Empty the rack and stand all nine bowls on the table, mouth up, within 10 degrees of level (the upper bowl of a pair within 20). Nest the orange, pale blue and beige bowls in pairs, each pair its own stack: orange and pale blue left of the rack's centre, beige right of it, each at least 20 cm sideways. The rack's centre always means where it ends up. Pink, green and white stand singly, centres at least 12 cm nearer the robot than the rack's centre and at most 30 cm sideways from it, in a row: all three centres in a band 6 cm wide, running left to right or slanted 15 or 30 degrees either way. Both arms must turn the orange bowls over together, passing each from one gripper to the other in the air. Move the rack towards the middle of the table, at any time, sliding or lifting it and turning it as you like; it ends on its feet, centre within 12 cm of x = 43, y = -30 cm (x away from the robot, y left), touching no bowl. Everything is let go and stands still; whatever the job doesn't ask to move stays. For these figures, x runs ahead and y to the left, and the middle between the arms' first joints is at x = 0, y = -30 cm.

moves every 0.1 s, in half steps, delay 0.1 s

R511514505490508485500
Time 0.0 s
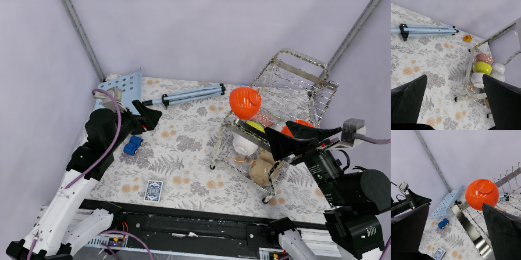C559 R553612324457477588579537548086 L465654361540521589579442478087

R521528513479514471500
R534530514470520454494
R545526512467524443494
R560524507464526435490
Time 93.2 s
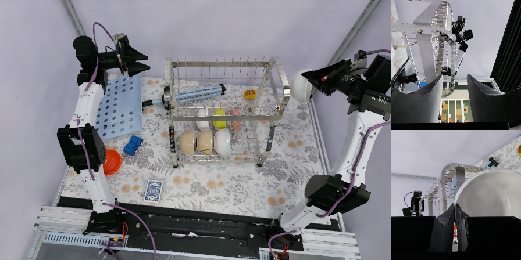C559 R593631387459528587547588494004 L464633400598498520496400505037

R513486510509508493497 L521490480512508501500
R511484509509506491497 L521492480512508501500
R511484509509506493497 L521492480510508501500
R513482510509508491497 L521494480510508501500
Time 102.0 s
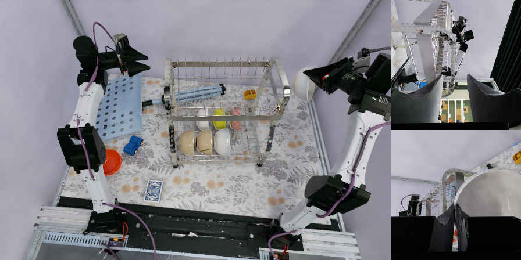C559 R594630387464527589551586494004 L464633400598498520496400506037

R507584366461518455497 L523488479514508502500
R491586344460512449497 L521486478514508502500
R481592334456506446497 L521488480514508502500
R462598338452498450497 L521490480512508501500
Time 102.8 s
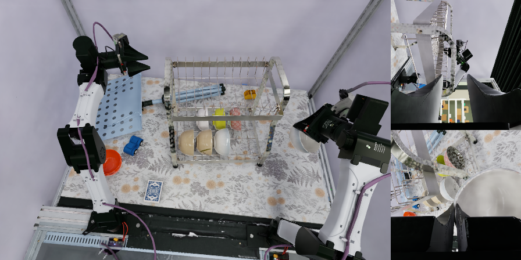C559 R580647345484562577582552476004 L464633400598497520496400505037

R382572425463456471497 L521492480510508501500
R368552459473452474497 L521494480510508501500
R359536484483450478497 L523494481510508503500
R348526503490454481497 L522494483510508503500
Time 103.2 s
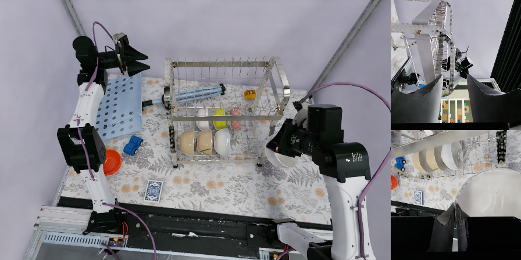C559 R557654332470572563592539500004 L464632400598497520496400505037

R341516516498456484497 L522494483510508503500
R337510516504460486497 L521490480512508501500
R335508512507460489497 L521486478514508502500
R336514506509462489497 L521486478516508502500
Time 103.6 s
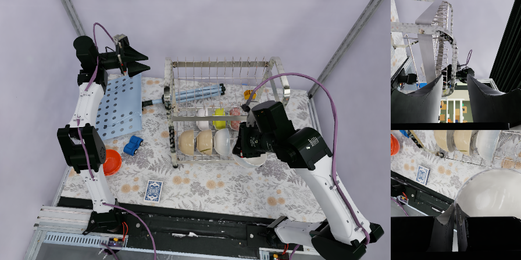C559 R529658330457577548590532529004 L464633400598498520496400506037

R335520501511464489497 L521488480514508502500
R335526499514464488497 L521490480512508501500
R335530497518462488497 L521490480512508501500
R335536499520464488497 L521490480512508501500
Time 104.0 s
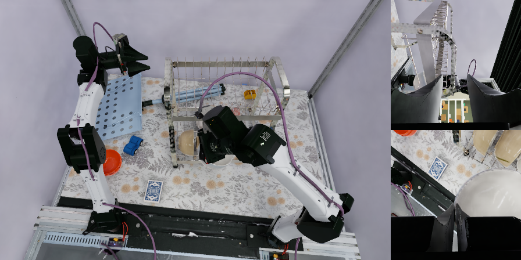C559 R503662326450577538581528551004 L464633400598498520496400505037

R337544502521464491497 L523490481512508501500
R338556506521464491497 L523492481512508501500
R341564510523466491497 L521492480510508501500
R348578519525466491497 L521492480510508501500
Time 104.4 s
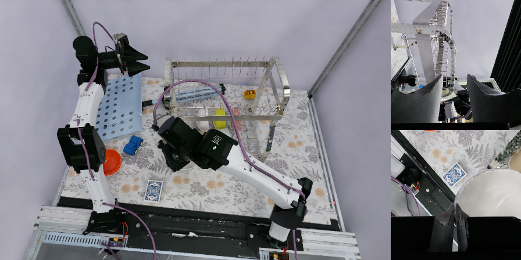C559 R477670322445577531569522568004 L464633400598497520496400505037

R352590526527466493497 L521494480510508503500
R370606540527466491497 L523494481510508503500
R382616554528468489497 L520494482510508503500
R422626579526476485497 L521490480512508501500
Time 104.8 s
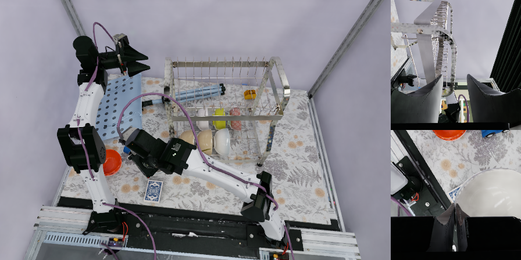C559 R455686324443577527557514581004 L464633400598498520496400506037

R456630595525482481497 L521486478514508502500
R489626589521490478497 L523486479514508502500
R507620586519494478497 L523488481514508502500
R513610570514498482497 L521490480512508501500
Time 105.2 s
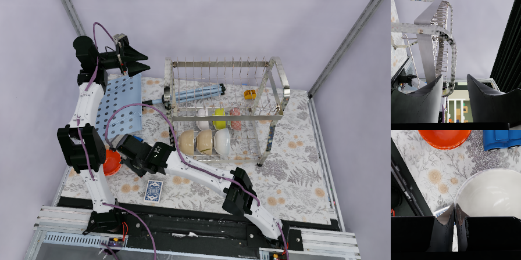C559 R447704332445579528549504587004 L464633400598498520496400506037

R514608550510500483497 L521490480512508501500
R512600534508500487496 L521490480512508501500
R511592524507502489497 L521490480512508501500
R514582520505502491497 L521492480512508501500
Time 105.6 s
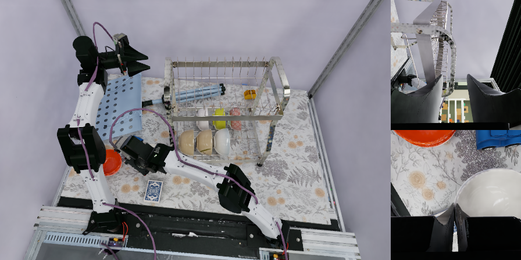C559 R448716337448581529548500588004 L464633400598497520496400505037

R514570520505502491497 L521492480512508501500
R510542513503502492497 L523492481510508501500
R507520505501502494496 L521494480510508503500
R507516505501502492496 L520494482510508503500
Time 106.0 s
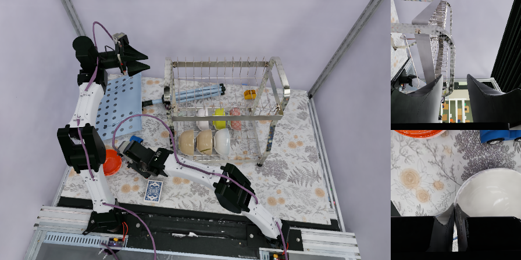C559 R449723337449581529548499588004 L464632400598497520496400504037

R509516505501502492496 L520494482510508503500
R509516505501502492496 L523490481512508501500
R509516505501502492497 L523488479514508502500
R509516505501502492496 L521488478514508502500
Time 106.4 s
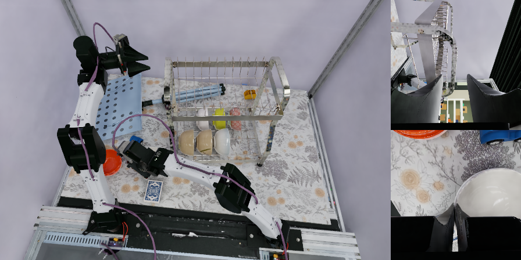C559 R448723337449581529548499588004 L464633400598498520496400506037

R509516505501502492497 L521490480512508501500
R509516505501502492496 L521490480512508501500
R509516505501502492497 L521490480512508501500
R507514505501502494497 L521490480512508501500
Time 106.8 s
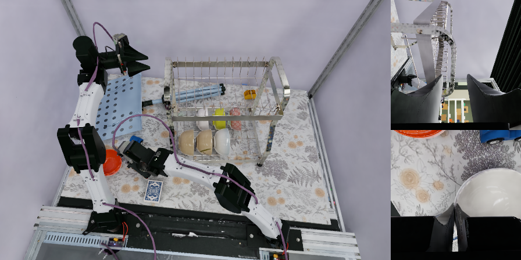C559 R449723337449581529548499588004 L464633400598497520496400505037

R505506507 L523492481512508501500
R501500504 L523492481510508501500
L523494481510508501500
L520494482510508503500
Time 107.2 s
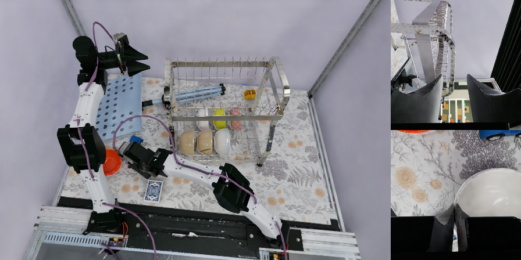C559 R450725337451582529549498587004 L464633400598497520496400504037

L520494482510508503500
L520494482510508503500
L521490480512508501500
L521488478514508502500
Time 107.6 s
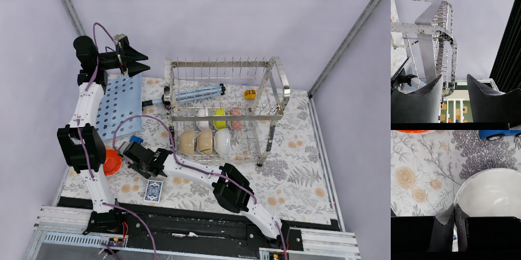C559 R450725337451582529549498587004 L464633400598498520496400507037

L521486478514508502500
L521488480514508502500
L521488480512508501500
L523490481512508501500
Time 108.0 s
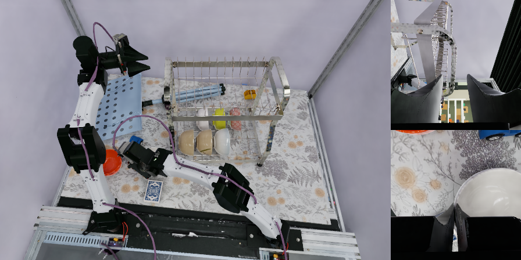C559 R450725337451582529549498587004 L464633400598498520496400505037

L523490481512508501500
L523492481512508501500
R500500502500500500524 L521492480512508501500
R500500502500500500524 L521492480512508501500
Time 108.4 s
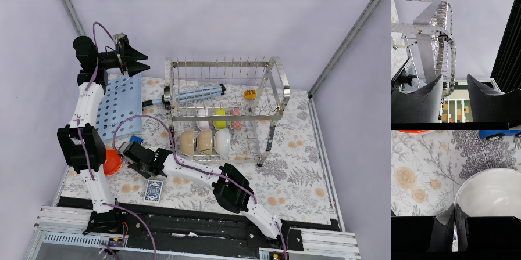C559 R450725337451582529549498587005 L464633400598497520496400505037

R500500500500500500522 L521492480510508501500
R504506497 L520494482510508503500
R504510497 L520494482510508503500
R505510495 L520494482510508503500
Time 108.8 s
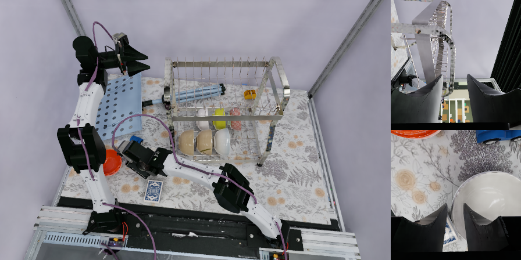C559 R449724338451581531549497587028 L464633400598497520496400505037

R505510495 L523490481512508501500
R513484492495500493500 L523488479514508502500
R522458487493500489500 L521486478514508502500
R526418483491500493500 L521488480512508501500
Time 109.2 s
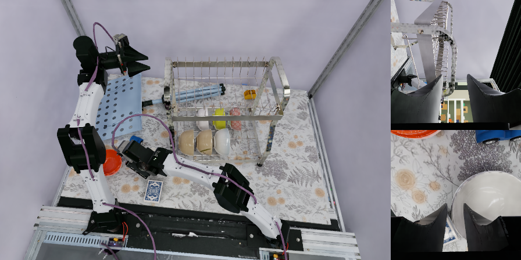C559 R449722338451582531549496587028 L464633400598498520496400506037

R533398478489500495500 L521490480512508501500
R550386470486502498500 L521488480512508501500
R565368466484502502500 L521490480512508501500
R578352459483504510500 L521490480512508501500
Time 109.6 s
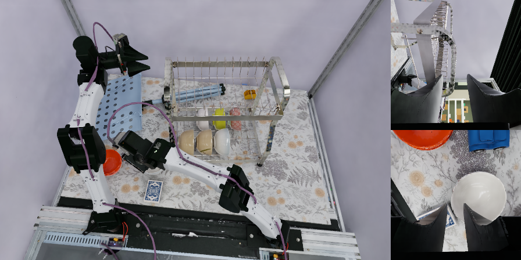C559 R450706338450581531549497587028 L464633400598497520496400505037

R584324454484504518500 L523492481512508501500
R589306453484504528500 L523492481512508501500
R591302453486504534500 L521492480510508501500
R598324458484504534500 L520494482510508501500
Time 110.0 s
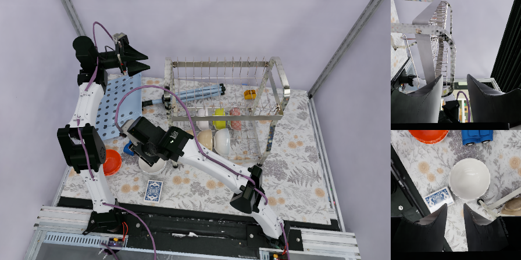C559 R461683336445578531551502586028 L464633400598497520496400504037

R603346465480506534500 L520494482510508503500
R608368473478506533500 L520496482510508503500
R609382479476508533500 L520496482510508503500
R614390488477508535505 L521490480512508501500
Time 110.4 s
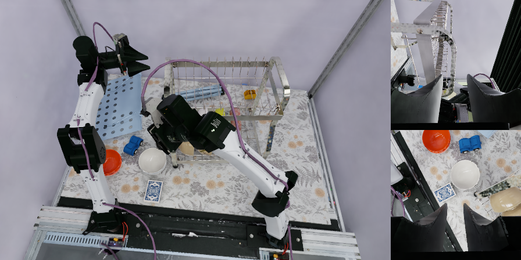C559 R476657336434567533554513583028 L464633400598498520496400506037

R616394492479508538505 L523488479514508502500
R612392506484508544500 L523488479514508502500
R606386519492510551500 L523490481512508501500
R609398528492510551500 L521490480512508501500
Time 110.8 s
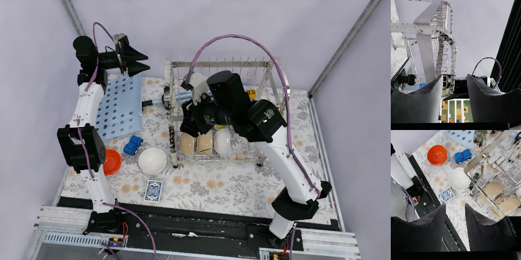C559 R496637341425553540559525577032 L464633400598498520496400505037

R609404534494510550500 L521490480512508501500
R612416538494510548500 L521492480512508501500
R614428541494510546500 L521492480512508501500
R616438541496510546500 L521492480510508501500
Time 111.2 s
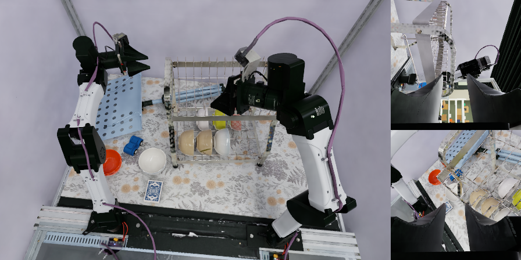C559 R519622352423536553564537568032 L464633400598497520496400505037

R618444541498508544500 L521494480510508503500
R621458545499506542500 L520494482510508503500
R623466552499504540500 L523494481510508503500
R626486554495502538505 L523490481512508501500
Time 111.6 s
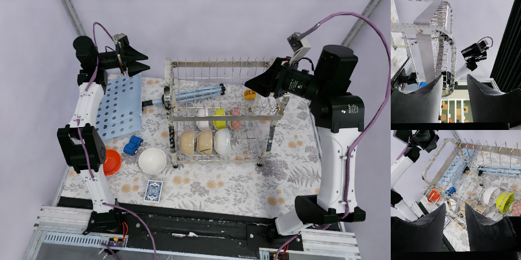C559 R543615364428521566567548557032 L464633400598498520496400506037

R628496554495502538505 L521488478514508502500
R628520558492498535500 L521486478514508502500
R631540563490496535500 L521490480512508501500
R623564562488494535500 L523490481512508501500
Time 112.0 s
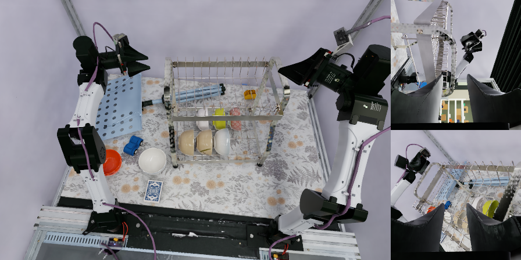C559 R568613374435510575566557550037 L464633400598498520496400505037

R618582559486492534500 L521490480512508501500
R594610556484486532500 L521490480512508501500
R575626558482484532500 L521492480512508501500
R531652554478478530500 L521492480510508501500
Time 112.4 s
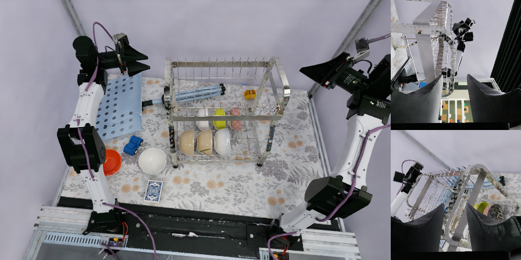C559 R590625385437505578559569543037 L464633400598497520496400505037

R497664552476474529500 L523494481510508501500
R467668540476474527500 L521494480510508503500
R452664532479476526500 L523494481510508503500
R428656525479478524500 L520494482510508503500
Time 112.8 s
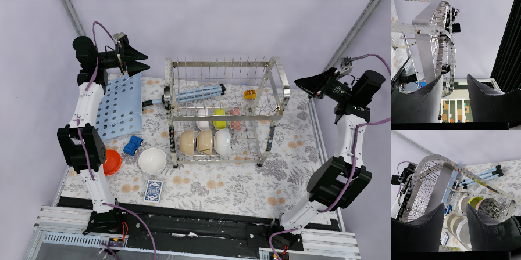C559 R594650394433505574547580536037 L464633400598497520496400505037

R418650524479482522500 L523490481512508501500
R408644513479482520500 L521488478514508502500
R401642506480484518500 L521486478514508502500
R402632496480484518500 L521488480514508502500
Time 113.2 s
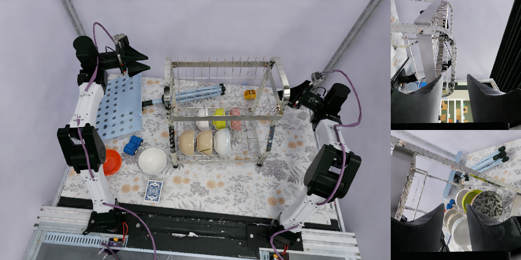C559 R583672399427506568537588531037 L464633400598498520496400506037

R405620490480486516500 L521490480512508501500
R417600484482488514500 L521490480512508501500
R426586481482490512500 L521490480512508501500
R434574478485490510500 L523492481512508501500
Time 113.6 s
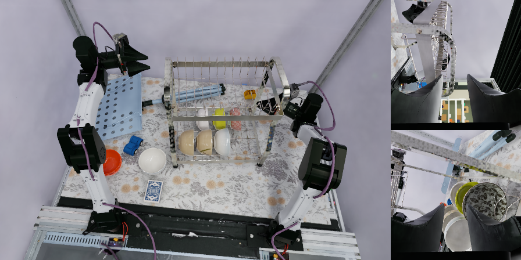C559 R570689400423507564530592526037 L464633400598497520496400505037

R441568474485492510500 L523492481510508501500
R445566473485492510500 L521494480510508501500
R449564471483492508500 L520494482510508503500
R465544475485490506500 L520494482510508503500
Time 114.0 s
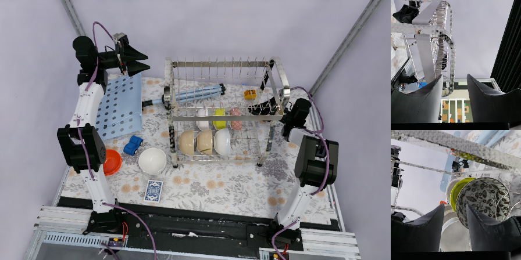C559 R563696399422507562527593524037 L464632400598497520496400504037

R477526475489490505500 L523494481510508503500
R485518476489492505500 L521490480512508501500
R487518476489492505500 L521488478514508502500
R487518476489492505500 L521486478514508502500
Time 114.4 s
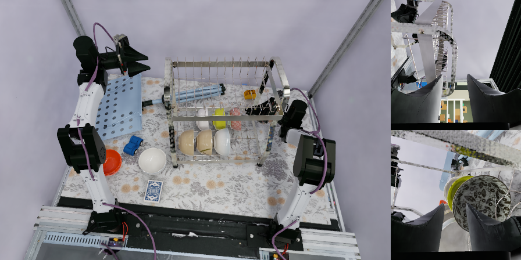C559 R561698399421508561527594523037 L464633400598498520496400506037

R487518476489492505500 L523488479514508502500
R487518476489492505500 L521490480512508501500
R487518476489492505500 L521490480512508501500
R487518476489492505500 L521490480512508501500
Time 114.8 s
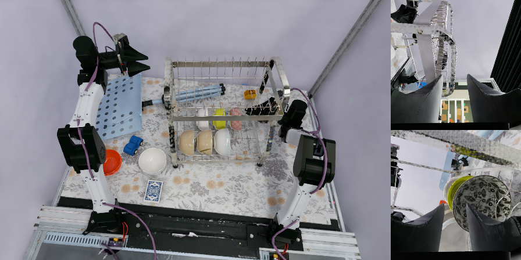C559 R561698399421508561527594523037 L464633400598497520496400505037

R489516478491492505500 L523492481512508501500
R490510485494494503500 L521492480510508501500
R493504491496496501500 L521492480510508501500
R495502495 L520494482510508501500
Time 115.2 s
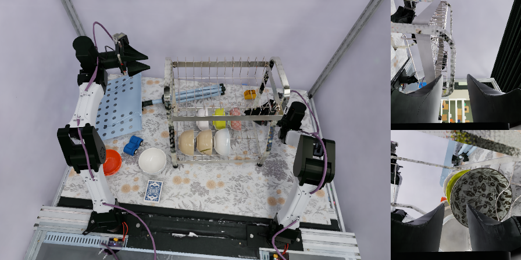C559 R560700396420509559525595520037 L464633400598497520496400504037

R495502495 L523494481510508503500
R495500495 L520494482510508503500
R494500497 L520496482510508503500
R494500497 L521490480512508501500
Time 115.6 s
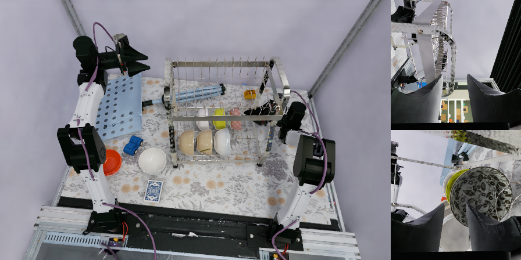C559 R560700396419509559525595520037 L464633400598498520496400506037

R496500498 L523488479514508502500
R494500497 L521488478514508502500
R494500497 L521490480512508501500
R496500498 L521490480512508501500
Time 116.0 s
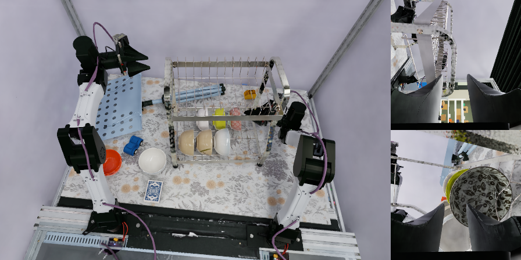C559 R560700396419509559525595519037 L464633400598498520496400505037

R496500498 L523490481512508501500
R494500497 L523492481512508501500
R496500498 L521492480512508501500
R496500498 L521492480510508501500
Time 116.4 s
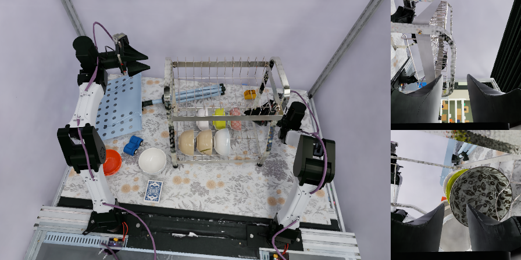C559 R560700396419509559525595519037 L464633400598497520496400505037

R496500498 L521492480510508501500
R496500498 L523494481510508503500
R496500498 L520494482510508503500
R496500498 L520494482510508503500
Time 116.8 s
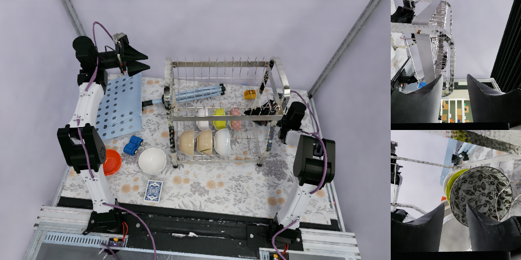C559 R560700396419509558525595519037 L464633400598497520496400505037

R496500498 L521490480512508501500
R496500498 L521488478514508502500
L521486478514508502500
L521490478514508502500
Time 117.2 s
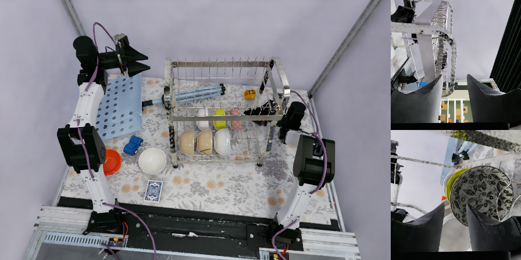C559 R560700396419509558524595519037 L464633400598498520496400506037

L523490481512508501500
L523490481512508501500
L523492481512508501500
L521492480512508501500
